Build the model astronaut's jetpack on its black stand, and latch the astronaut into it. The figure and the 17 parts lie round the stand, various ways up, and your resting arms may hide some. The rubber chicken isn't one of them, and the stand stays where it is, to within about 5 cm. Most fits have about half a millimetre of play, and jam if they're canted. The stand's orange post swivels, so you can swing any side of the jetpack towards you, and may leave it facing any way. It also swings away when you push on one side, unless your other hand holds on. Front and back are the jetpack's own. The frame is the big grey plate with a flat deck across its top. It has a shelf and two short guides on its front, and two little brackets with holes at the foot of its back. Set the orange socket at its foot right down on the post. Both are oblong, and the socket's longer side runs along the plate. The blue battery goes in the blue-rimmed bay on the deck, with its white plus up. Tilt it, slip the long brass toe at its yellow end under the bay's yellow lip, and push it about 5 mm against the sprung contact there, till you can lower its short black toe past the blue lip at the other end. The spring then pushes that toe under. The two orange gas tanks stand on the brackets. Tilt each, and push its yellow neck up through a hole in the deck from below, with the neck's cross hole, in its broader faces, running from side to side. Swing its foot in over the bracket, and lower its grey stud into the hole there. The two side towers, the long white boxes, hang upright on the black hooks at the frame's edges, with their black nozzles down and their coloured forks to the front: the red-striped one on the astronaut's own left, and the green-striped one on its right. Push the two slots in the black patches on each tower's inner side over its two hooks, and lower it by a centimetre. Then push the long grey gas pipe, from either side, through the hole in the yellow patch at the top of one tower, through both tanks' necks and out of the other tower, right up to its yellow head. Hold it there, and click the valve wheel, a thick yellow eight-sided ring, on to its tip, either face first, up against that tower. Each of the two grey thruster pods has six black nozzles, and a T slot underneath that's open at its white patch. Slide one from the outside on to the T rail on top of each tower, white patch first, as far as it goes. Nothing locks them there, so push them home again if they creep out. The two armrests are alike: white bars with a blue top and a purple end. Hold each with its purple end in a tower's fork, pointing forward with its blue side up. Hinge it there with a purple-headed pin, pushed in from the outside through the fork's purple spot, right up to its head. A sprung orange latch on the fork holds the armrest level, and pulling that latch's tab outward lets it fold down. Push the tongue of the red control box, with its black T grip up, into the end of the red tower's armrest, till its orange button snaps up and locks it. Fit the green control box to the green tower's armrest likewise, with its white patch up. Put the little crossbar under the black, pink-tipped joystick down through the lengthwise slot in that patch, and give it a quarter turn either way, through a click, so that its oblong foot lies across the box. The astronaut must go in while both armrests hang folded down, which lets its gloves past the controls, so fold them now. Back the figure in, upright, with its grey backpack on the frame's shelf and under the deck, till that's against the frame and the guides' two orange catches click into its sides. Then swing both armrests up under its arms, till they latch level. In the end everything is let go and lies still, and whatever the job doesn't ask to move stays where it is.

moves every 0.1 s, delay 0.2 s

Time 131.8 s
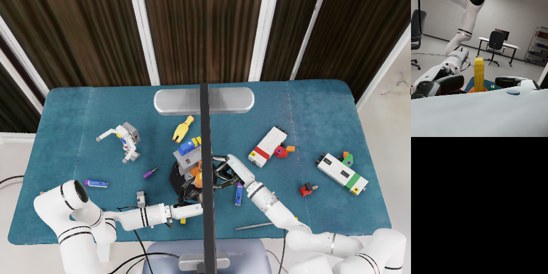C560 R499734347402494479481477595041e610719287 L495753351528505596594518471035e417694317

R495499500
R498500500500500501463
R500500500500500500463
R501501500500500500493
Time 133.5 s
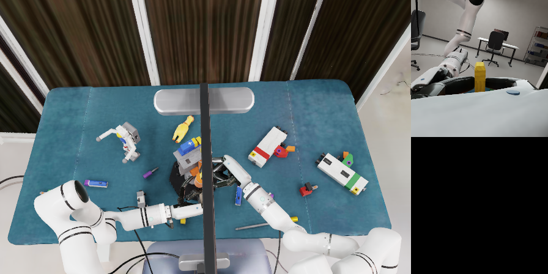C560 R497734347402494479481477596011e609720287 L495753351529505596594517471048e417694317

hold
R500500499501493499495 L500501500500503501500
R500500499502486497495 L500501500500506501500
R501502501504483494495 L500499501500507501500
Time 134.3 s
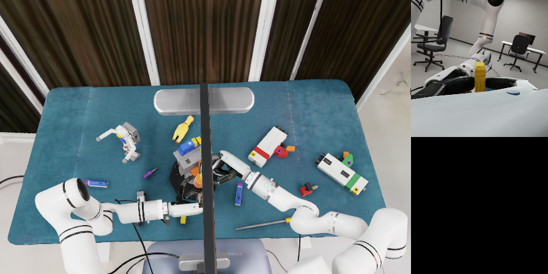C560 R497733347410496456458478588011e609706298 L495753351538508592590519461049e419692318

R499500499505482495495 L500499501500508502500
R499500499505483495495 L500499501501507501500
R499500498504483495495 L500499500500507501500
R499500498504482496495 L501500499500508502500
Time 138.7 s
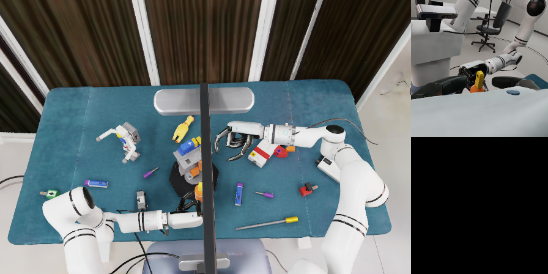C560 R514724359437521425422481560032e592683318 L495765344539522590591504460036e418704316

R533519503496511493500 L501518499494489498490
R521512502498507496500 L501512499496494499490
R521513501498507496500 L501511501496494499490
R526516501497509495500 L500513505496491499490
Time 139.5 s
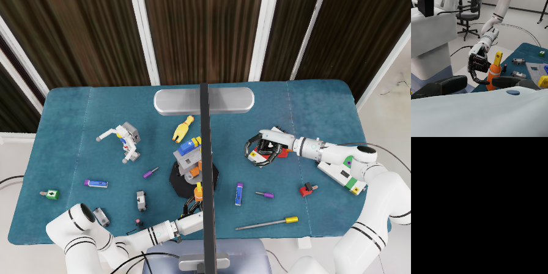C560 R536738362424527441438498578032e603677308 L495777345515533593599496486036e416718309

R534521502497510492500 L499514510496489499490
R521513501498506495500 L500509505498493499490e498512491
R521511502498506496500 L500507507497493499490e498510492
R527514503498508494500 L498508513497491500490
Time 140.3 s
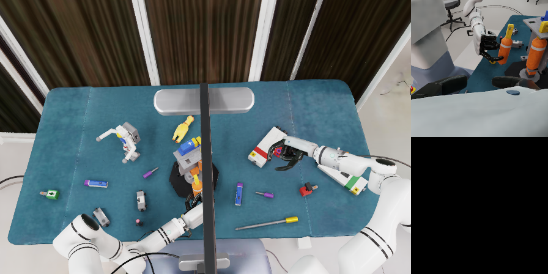C560 R555750363419537455456512589032e607674302 L493785353492541591599494511036e417726304

L496504514497491499490
L498503510498493500490
L498501508498494499490
L499500506498496499490e497503496
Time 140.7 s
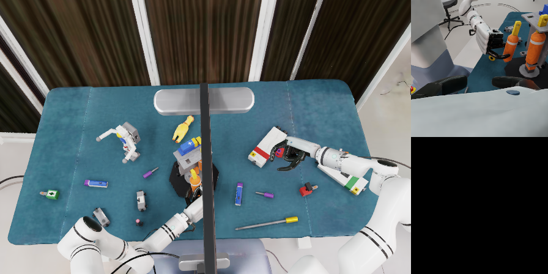C560 R556751364419538456457513590032e606674302 L491787359482544588597494523036e418728303

L498500505498496499490e496502496
L498499505498496499490
L498499506498496500490
L499499506499497500490
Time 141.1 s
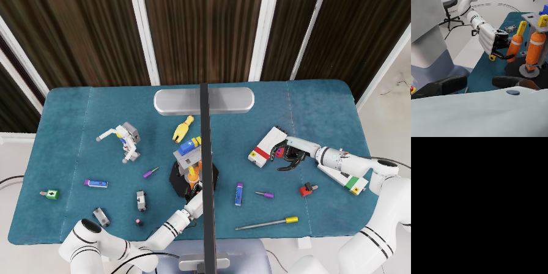C560 R556750364419538456457512590032e606674302 L490787362476547585595494530036e418729302

L500499503
L501499501
hold
hold
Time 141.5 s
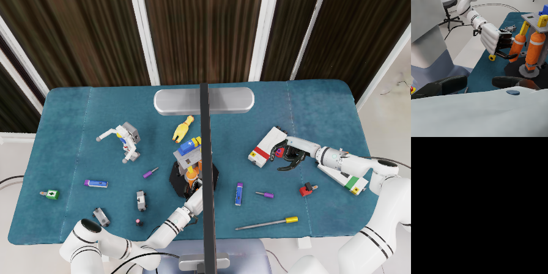C560 R556750364418538456457512590032e606674302 L489787364473548583594494534037e418729302

L502499500
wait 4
L500498503501501500490
L499496506502502501490
L497494506502502501490
L497493504
L498493502501500501490
L498494501
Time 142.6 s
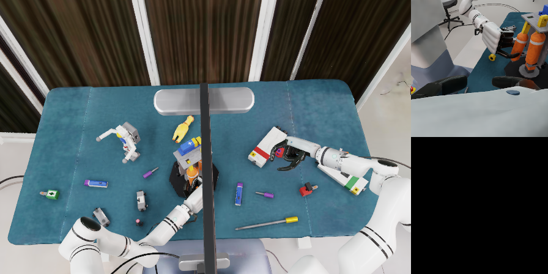C560 R556750364418538456457512590032e606674302 L489785365475547585595494532037e418728303

L499495502
L499497501
hold
hold
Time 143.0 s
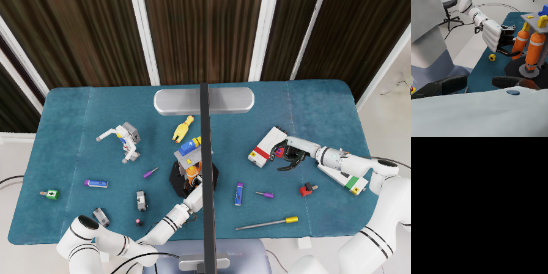C560 R556750364418538456457512590032e606674302 L489783366474546585595494532037e417727304

hold
L498496502501500501490
L498492503502499502490
L498489504502499502490
L499489504502499501490
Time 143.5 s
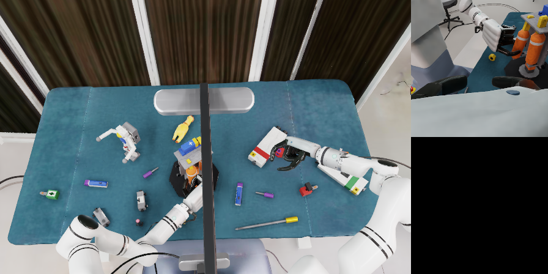C560 R556750364418538456457512590032e606674302 L488782366473545585595496532037e417726304

L499489504
L499489503501500501490
L499489503
L500489502
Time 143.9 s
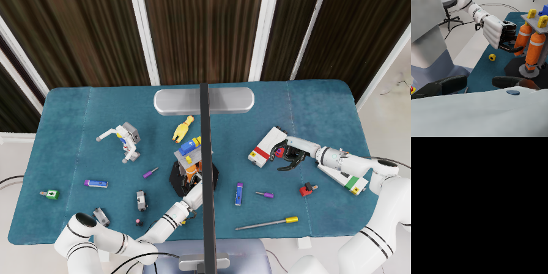C560 R556750364418538456457512590032e606674302 L487778367471542586594497533037e416724305

L500493502
L501497501
hold
hold
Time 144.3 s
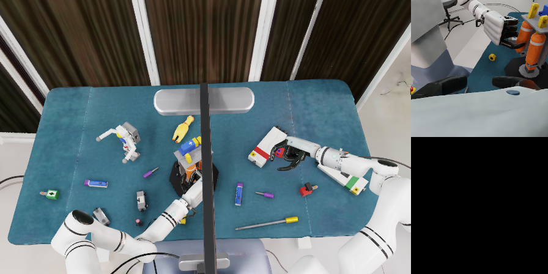C560 R556750364418538456457512590032e606674302 L487775368471542586594497533037e415722306

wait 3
L499499503505500502490
L498500505509500505490
L497501506510501506490
L497501505510501505490
L499500503506500503490
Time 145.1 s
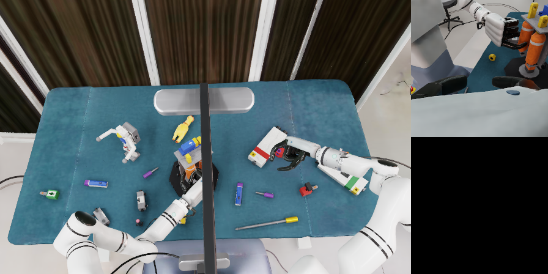C560 R556750364418538456457512590032e606674302 L486775370469534589594500533037e416724306

L500501500
L501502498
L501505498
L500507498
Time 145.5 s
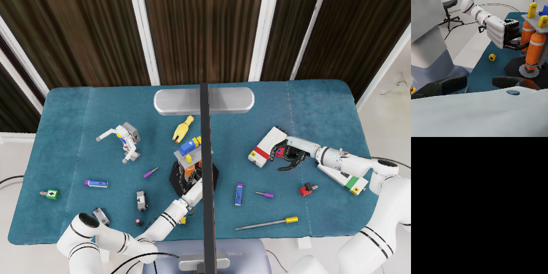C560 R556750364418538456457512590032e606674302 L485775371468526591594501533037e417726305

L500509498
L500511498
L500510498
L499508498
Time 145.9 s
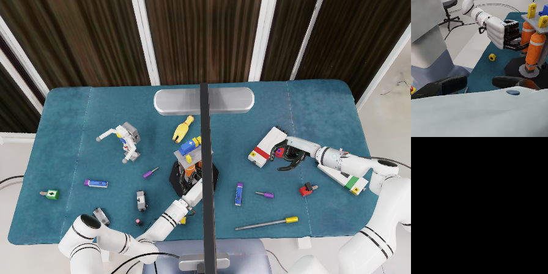C560 R556750364418538456457512590032e606674302 L485776371468525591594500533037e418727304

L499508497
L499508497
L499507497
L499507498
L499507498
L499507497
L499507497
L499507498
L500507498
L500506498
L499506498
L499506498
L500506498
L500501497497500501490
L500495497495500501490
L500496498496501500490
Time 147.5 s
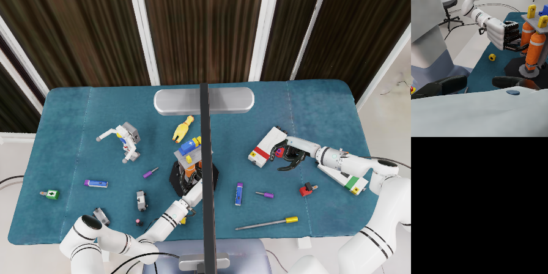C560 R556750364418538456457512590032e606674302 L485777371468525591594500533037e418727304

L500497501
L500499501
L500502501
L500504501
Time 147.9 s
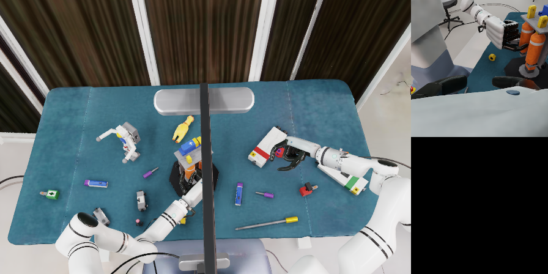C560 R556750364418538456457512590032e606674302 L485777370469530590595502532037e417725305

L501506500
L500505500
L500505499
L499505499
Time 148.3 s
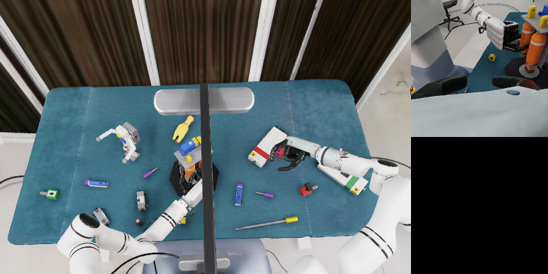C560 R556750364418538456457512590033e606674302 L485777371469528591595501532037e418726305

L499505499
L500505499
L500505499
L500505499
L499505499
L499505499
L500505499
L500505499
L499505499
L499505499
L500504498498498500490
L501503498497496500490
L501503499497497499490
L502503499
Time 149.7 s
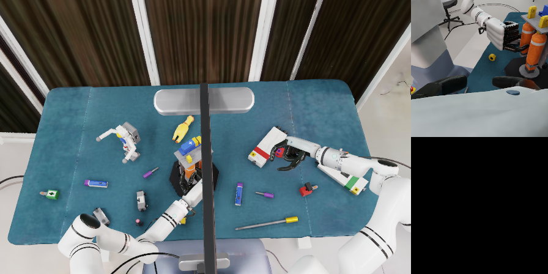C560 R556750364418538456457512590033e606674302 L485777371467528590594502534037e418727305

L501503500500500499490
L501503500501500499490
L499503500501500500490
L498503500500500502490
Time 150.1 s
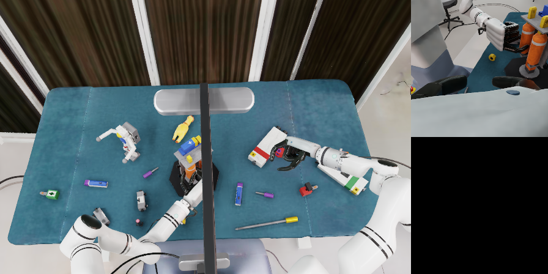C560 R556750364418538456457512590033e606674302 L486778371466529590594501535037e419727304

L499504500499500501490
L500504499
hold
hold
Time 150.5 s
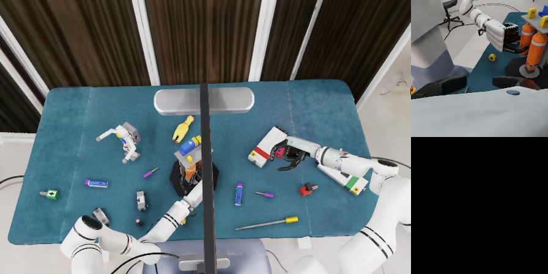C560 R556750364418538456457512590033e606674303 L486778371466528590594502535036e419728304

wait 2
R488495506498492500520 L499501500499499499525
R475491513495485499520 L499501500499499499525
R477493510497487499511 L499501500499499499519
R476496505499489498523 L502495494501500500505
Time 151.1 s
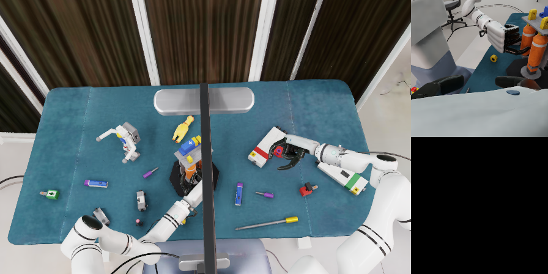C560 R554749366421536451453515587044e604675306 L486779371466529590594502535041e419728304

R472497506498490497523 L505492487
R466492508499488497513 L506494485
R466494507502493494519 L505495485
R465495506505498492518 L504495484
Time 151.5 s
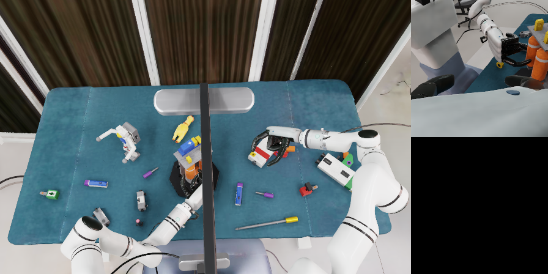C560 R543746369431537438440519578067e596676314 L488777368466528590594502535047e419729303

R468493507506500492511 L504495484
R473492508507504491511 L491491483497501499500
R474493506508506491510 L478486481495502500500
R480494505508506493507 L473485486497501501500e467482494
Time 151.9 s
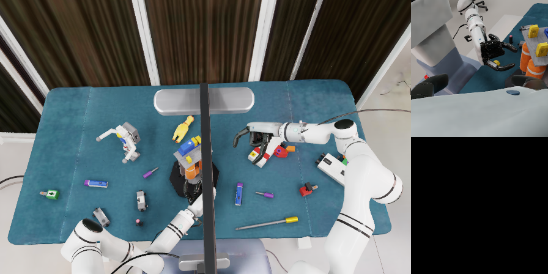C560 R530744371437547439440520577085e589667315 L490775361467529590594502534047e418729302

R484495505507507494509 L470488496498500502500e469482492
R485496505507508493509 L465491504498499503500
R483495504507507493506 L460489508499497503500
R489496503505505496500 L473492505
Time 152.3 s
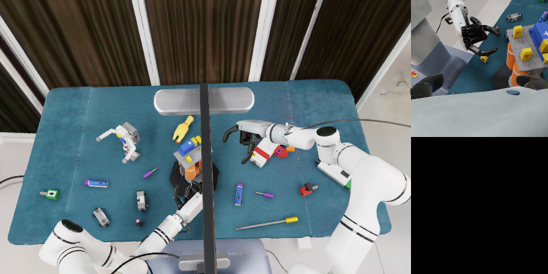C560 R522743372438560450449518584095e588658311 L480771356469534589595505532047e407722300

R490498502505505496506 L474493506499498502500
R489499503505507494506 L469492507499498503500
R485497502506508494500 L461490509499498504500e476472489
R491499502504505496500 L474493506499499503500e483481490
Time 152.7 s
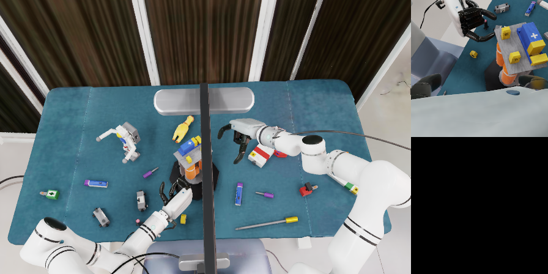C560 R517741373439569461457513589099e590657309 L469768357465535587594508534047e400714299

R492500501504505496500 L473491508500498503500
R489500502505507493500 L470490508499498502500
R483498501506507493500 L462489510500497504500
R489498501505504495500e491507511 L474493506500498503500
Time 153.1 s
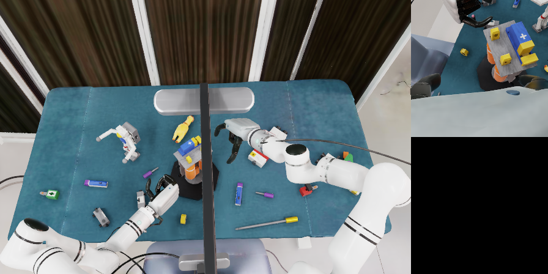C560 R513741374441575471467510594100e591660310 L457766359463536586593512535047e393705296

R489498501505504495500e487507513 L474492505501497503500
R486499502505507494500 L469490505502496504500
R481498500506506492500 L462489507503494505500e488485484
R486499499504503495500 L475491505502496503500e491491487
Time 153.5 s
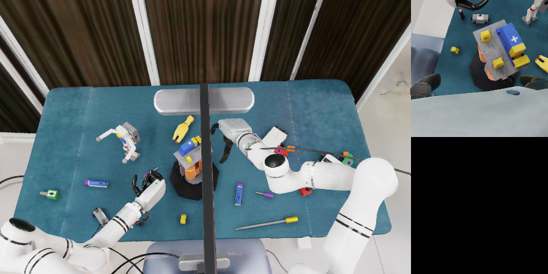C560 R509740375445582482477505597100e585662315 L446763362458535584591516539047e390697293

R486500499503504494500 L475490503502495503500
R484501501503506492500 L470486502503494504500
R476499500504506491500 L463484502503493505500
R485500500502504494500 L475489501502495504500
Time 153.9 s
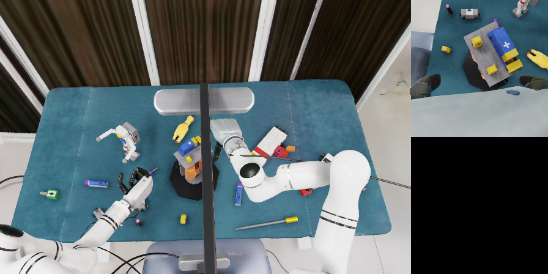C560 R503740375452587492484501599100e573662321 L435759362451530582587520545047e387692288

R479501499500502492500 L482486491501496503500
R472501501499503489500 L484481480501496502500
R463501498499501490500 L481479478502496503500e491483477
R464504497495497491500 L488488488501498502500e494491484
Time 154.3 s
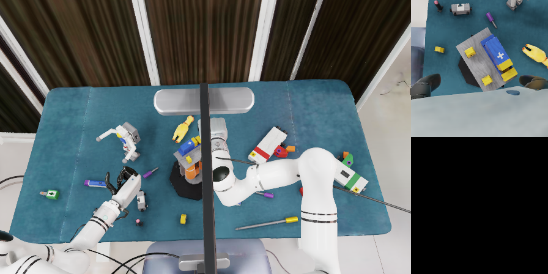C560 R495739376462593497490499600100e556663323 L426754360444526579583523551047e385687284

R467506498492494492500 L495495497
R471505497492494496500 L499497501
R477507495491494497500 L500497501
R482509495491494497500 L500497501
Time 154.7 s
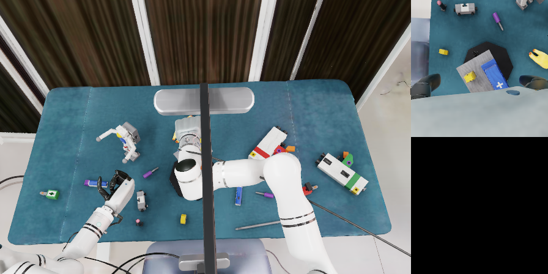C560 R482740375476596490486507599100e540665322 L422751355442524578581525553047e383684279

R484508495492495498500 L499497501
R487507495494496499500 L499498500
R492507495495497499500
R496508495494497499500
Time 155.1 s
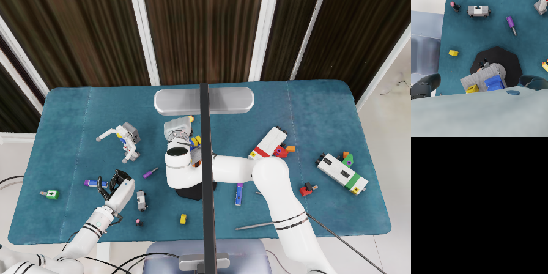C560 R476743374482596478479519596100e535668321 L422750355442524578581525553047e383683279

R498507495494497499500
R498507496495497499500
R498508496495498499500
R498507496495498499500
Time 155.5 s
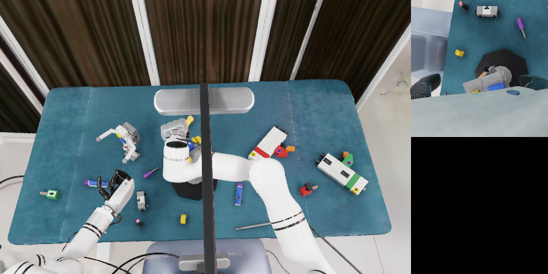C560 R475745373486594470475526593100e533670321 L422750355442524578581525553047e383683279

R499504497
R499502498
R499501499
hold
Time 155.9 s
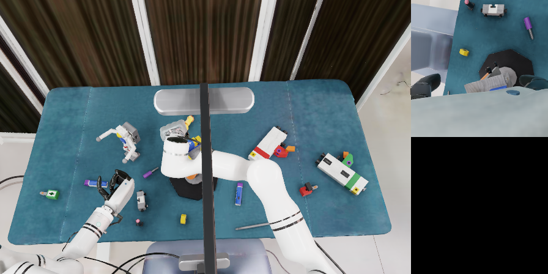C560 R474747372488593466473530591100e532672322 L422750355442524578581525553047e383683279

hold
R499501498
hold
R502508496
R505515492501501501500
R509518492
R511517494
R510510494
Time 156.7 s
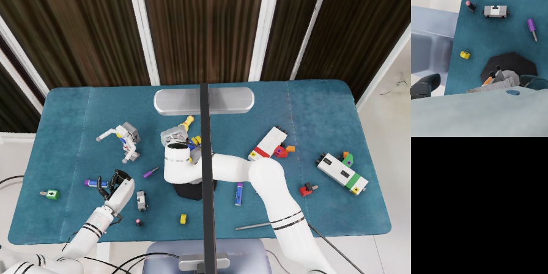C560 R475751369486593465473530592100e534672322 L422750355442524578581525553047e383683279

R509504493
R509500492501496499500
R510500489500491499500
R512500488500489499500
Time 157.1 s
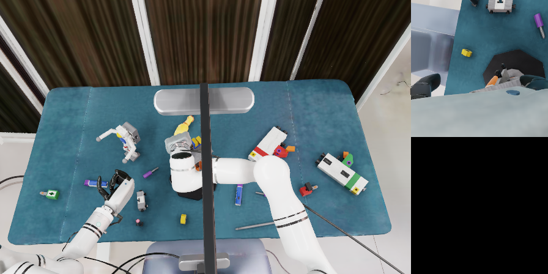C560 R477755365487593466472530591101e538672324 L422750355442524578581525553047e383683279

R514500488500489500500
R516500489500489500500
R516500490500489500500
R517500492500489499500
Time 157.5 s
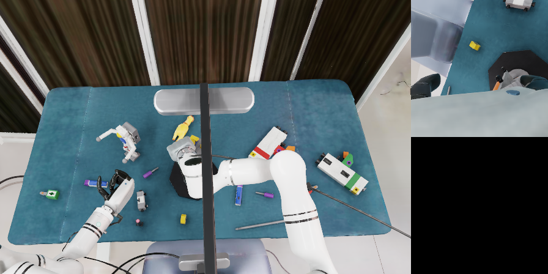C560 R482755360493593464458530586101e546669325 L422750355442524578581525553047e383683279

R518499493500489500500
R519499494500490500500
R520500496500491500500
R520500499500491500500
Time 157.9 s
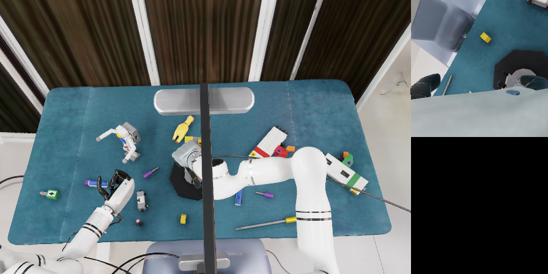C560 R488755356500593463444530577101e557667325 L422750355442524578581525553047e383683279

R521500500500490500500
R521500502500491500500
R521500503500492500500
R521500505500492500500
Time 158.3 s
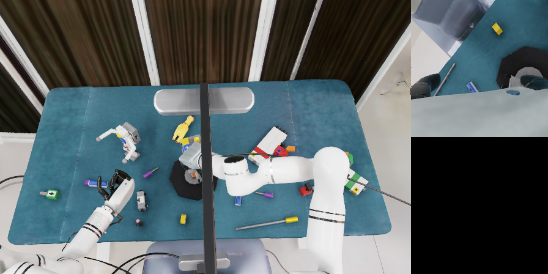C560 R495755355506593464432530567101e568666324 L422750355442524578581525553047e383683279

R521500506500492500500
R521500508500493500500
R521500510499493500500
R520501511499493500500
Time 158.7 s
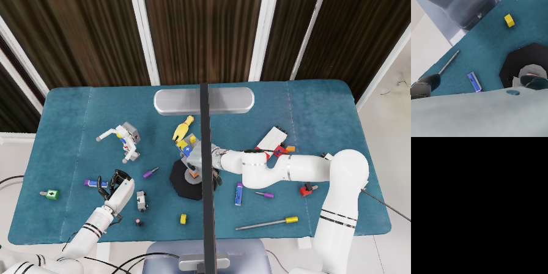C560 R502755357511593466423530556101e576666321 L422750355442524578581525553047e383683279

R519501512499494501500
R517500513499493501500
R515500513499494501500
R513500513498494501500
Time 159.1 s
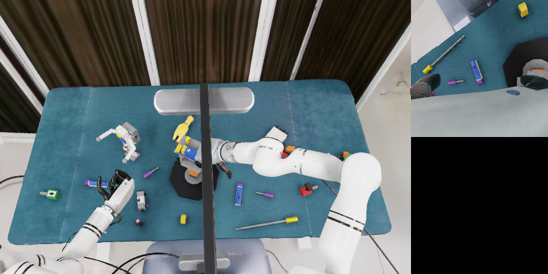C560 R509755361517593468416530544101e583668319 L422750355442524578581525553047e383683279

R512500514499493501500
R510500514499493501500
R509500514499493501500
R508500514499494501500
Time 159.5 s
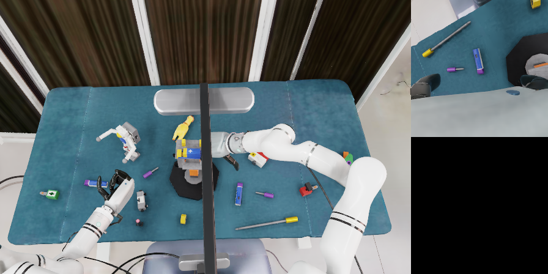C560 R514755367521593470411530533101e587677320 L422750355442524578581525553047e383683279

R507500514499495501500
R506500503
R505500493
R505500491
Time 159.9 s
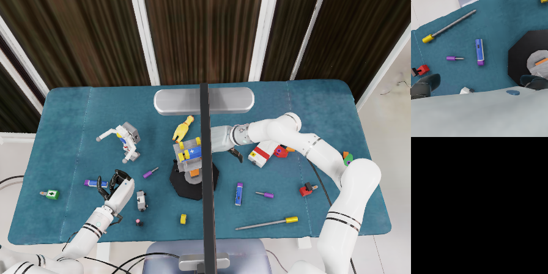C560 R517755372522593472408530525101e586683322 L422750355442524578581525553047e383683279

R505500494
R504499494
R505499494
R505500495
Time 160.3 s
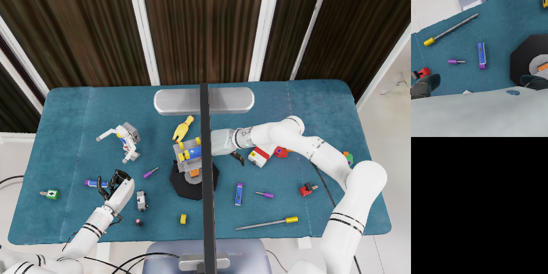C560 R518755368522593471408529524101e589682320 L422750355442524578581525553047e383683279

R505500495
R504500495e503493496
R503500498e501493498
hold
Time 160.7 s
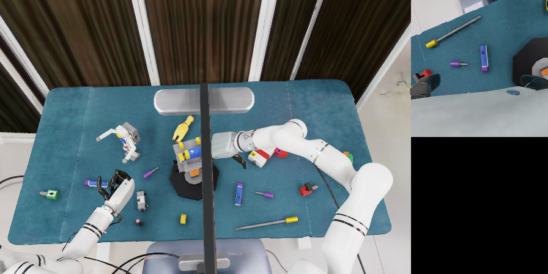C560 R519755366522593471408529524101e591682319 L422750355442524578581525553047e383683279

hold
hold
R511505491506502501500
R522510482511504504500
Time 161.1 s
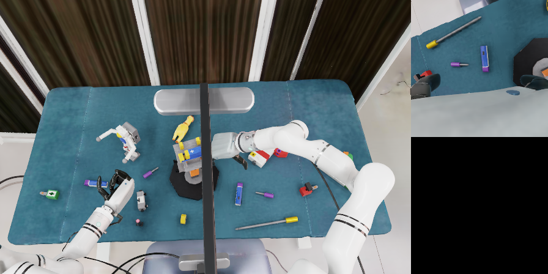C560 R520755366522593471408529525101e593680317 L422750355442524578581525553048e383683279

R526512483510504503500
R525515501511505503500
R524519514514506503500
R521519513511505502500
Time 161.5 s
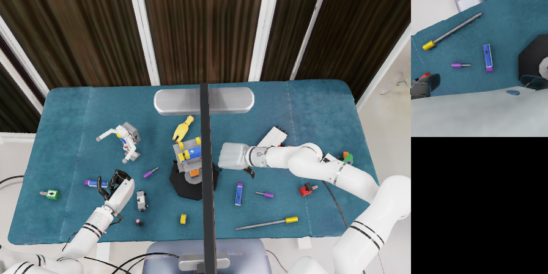C560 R526758361516597483407521531101e602679309 L422750355442524578581525553048e383683279

R517517515511504501494
R516517522513504502494
R515516518512502500500
R513516519511504500500e490497512
